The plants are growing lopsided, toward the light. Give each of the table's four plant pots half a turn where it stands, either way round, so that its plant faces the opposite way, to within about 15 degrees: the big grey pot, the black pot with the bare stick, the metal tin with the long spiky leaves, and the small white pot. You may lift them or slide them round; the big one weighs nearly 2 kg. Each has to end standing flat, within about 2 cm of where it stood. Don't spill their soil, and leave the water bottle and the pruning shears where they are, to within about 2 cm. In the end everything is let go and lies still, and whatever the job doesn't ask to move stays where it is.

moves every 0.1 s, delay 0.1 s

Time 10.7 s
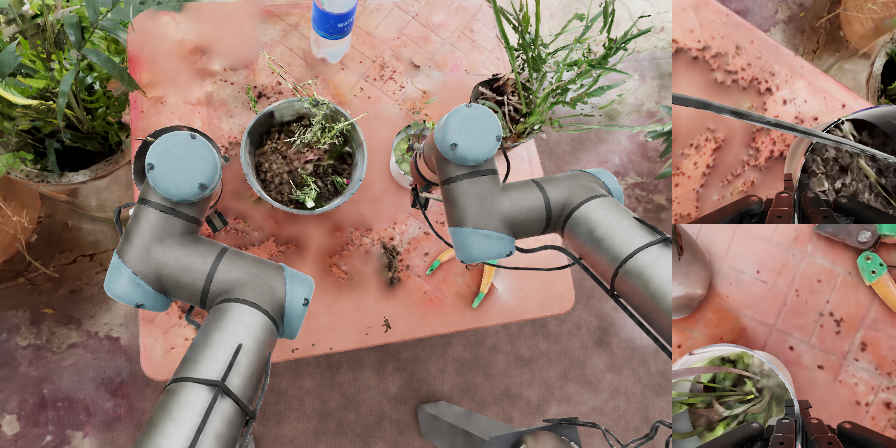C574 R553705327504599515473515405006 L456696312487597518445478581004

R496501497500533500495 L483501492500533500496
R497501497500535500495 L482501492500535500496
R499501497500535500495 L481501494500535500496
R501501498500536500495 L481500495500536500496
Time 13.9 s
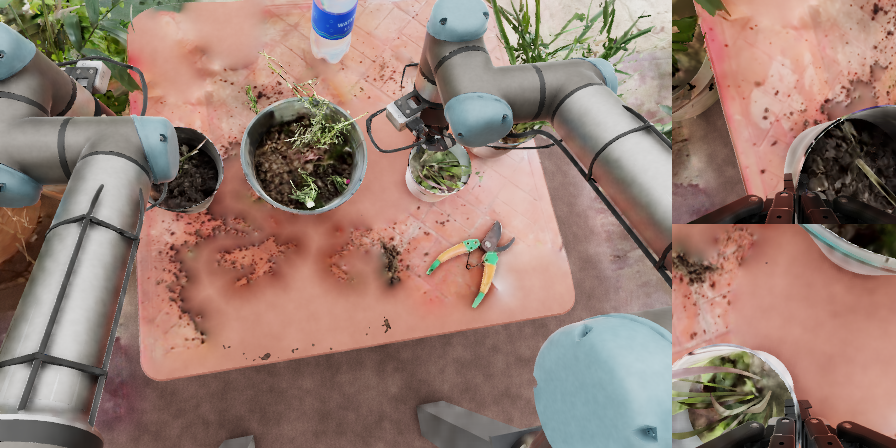C574 R557705346507599486453515587006 L431696330521598496596478481004

R500502517500536501495 L509503518499536499496
R501503516500536501495 L510504517499536499496
R502504514500536501495 L511505517499536500496
R503505512499536500495 L513506516499536500496
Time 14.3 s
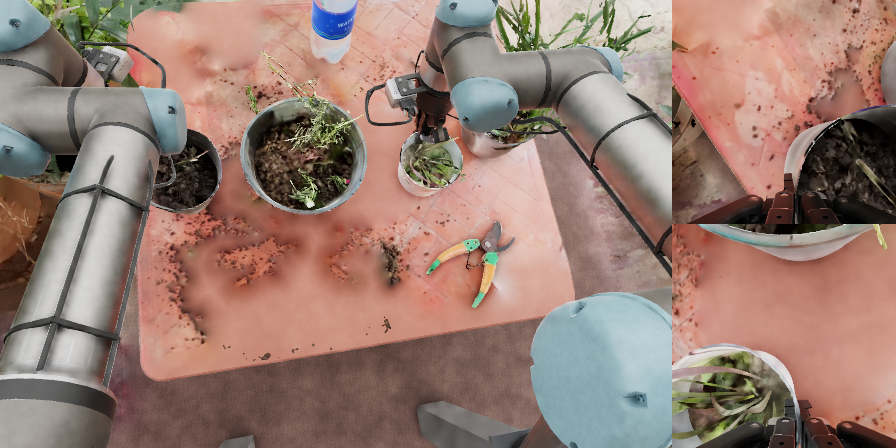C574 R557705351503599485481515597006 L433696334520598490586478454004

R505505509499536500495 L514506515499536500496
R507505507499536500495 L515506514499536500496
R506504504499527500536 L512505510499527500537
R504503502500519500536 L509504507500519500537
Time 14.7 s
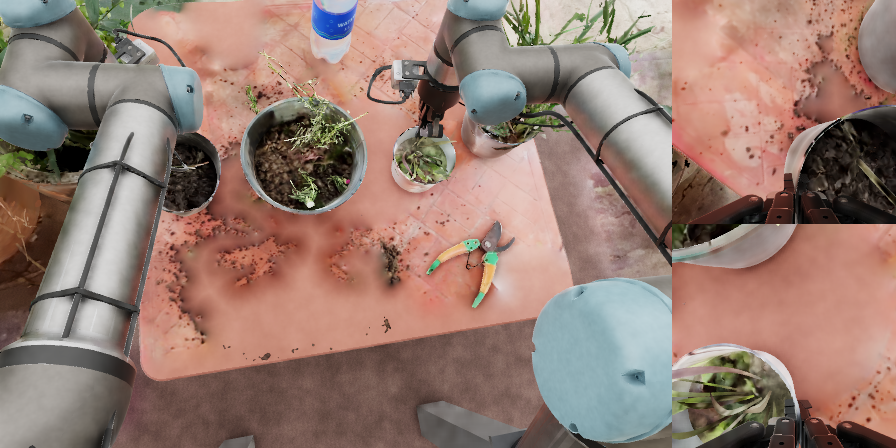C574 R558706353498599485510515598006 L436697338515598485569478431004

R503503501500511500536 L506504504500511500537
R501503499500505500536 L504503502500505499537
R501502499500503500527 L502504500499502499528
R500502499499501500511 L502504499499501499514
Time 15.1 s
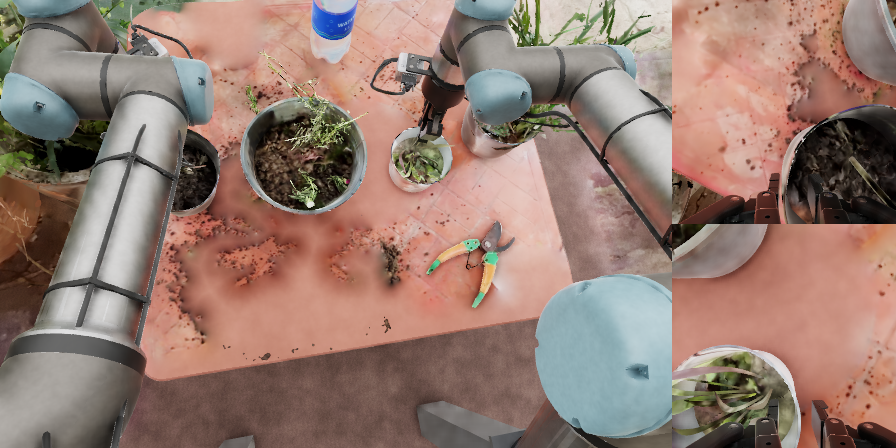C574 R559706353497599485519515597042 L437697339514598484562479425040

L501503499
L501502499
hold
hold
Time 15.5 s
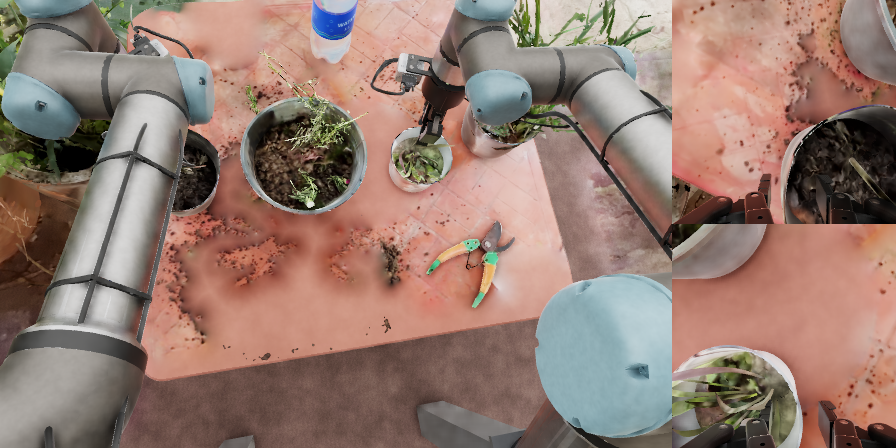C574 R559707353497599485519516597042 L437698339515597483562477425041

hold
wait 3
R500494501 L498494501
R501488501 L498488502
R501482502 L497482503
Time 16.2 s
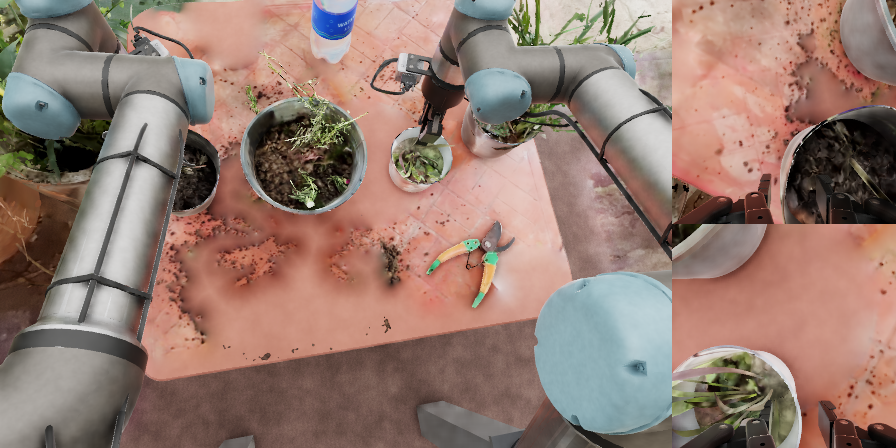C574 R559706353497599484519516597042 L437698339515597483562477425041

R501477503 L496478504
R501474504 L496475504
R501473504 L496473505
R501473504 L496473505
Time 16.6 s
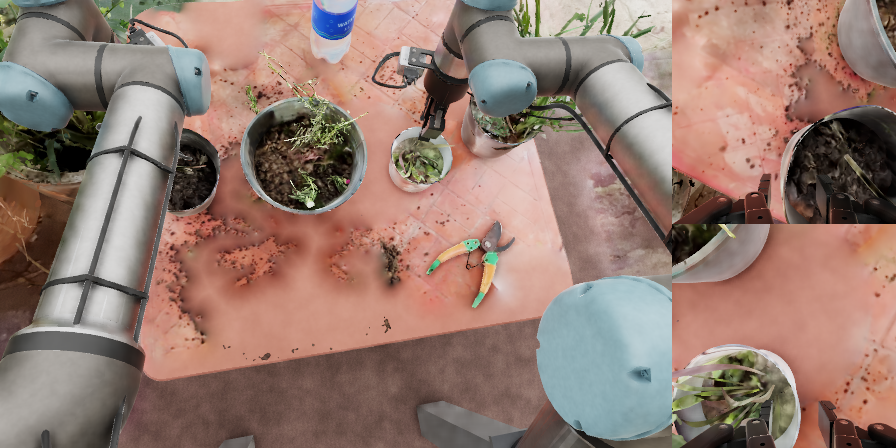C574 R559702354497599484519516597042 L436693339515597483562477425041

R501477503 L497477504
R501477503 L497477504
R501477503 L496477504
R501476504 L496475504
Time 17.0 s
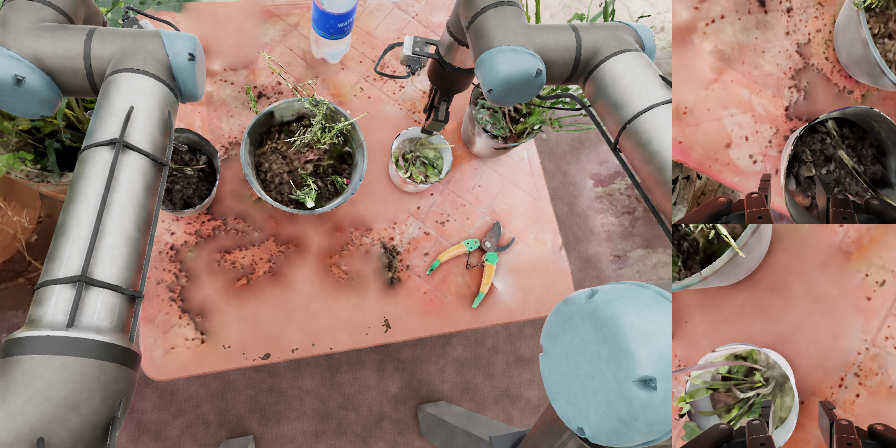C574 R559696355497599484519516597042 L436688340515597483562477425041

R501474504 L496474504
R502474504 L496473504
R502473504 L496473504
R502473504 L496473504
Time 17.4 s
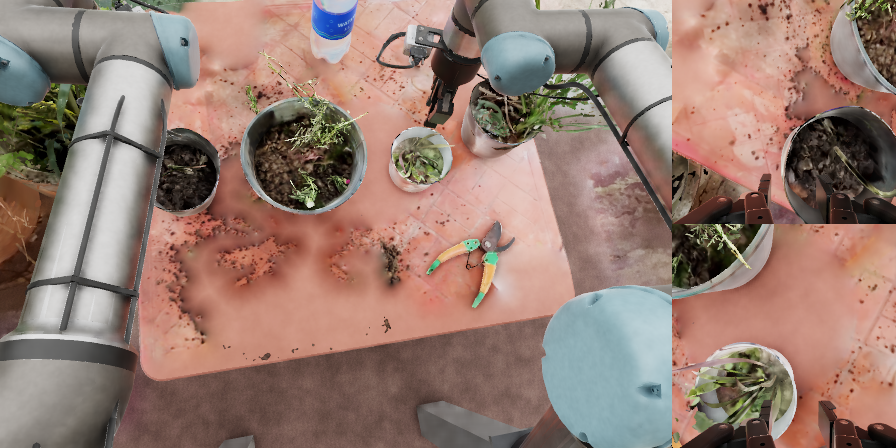C574 R559691356497599484519516597042 L435682341515597483562477425041

R501477503 L497477504
R501483502 L497483503
R501488502 L498488502
R501493501 L499493501
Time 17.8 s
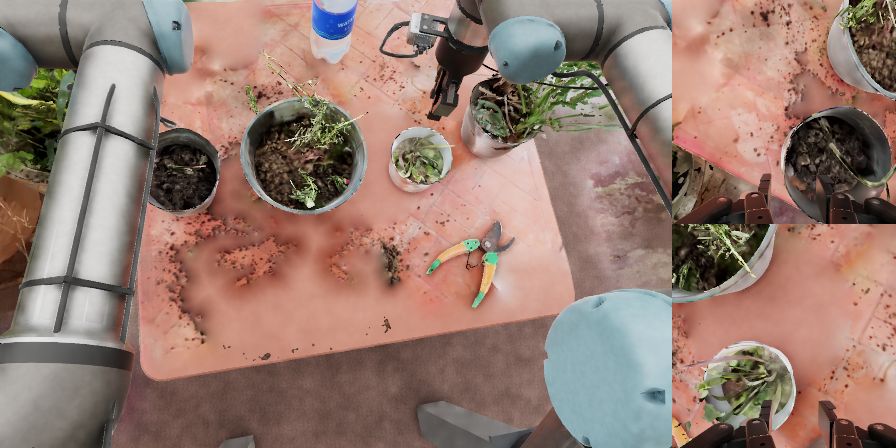C574 R559686356497599484519516597042 L434677342515597483562477425041

R501495501 L499496500
R501497500 L500497500
R501497500 L500498500
R500498500
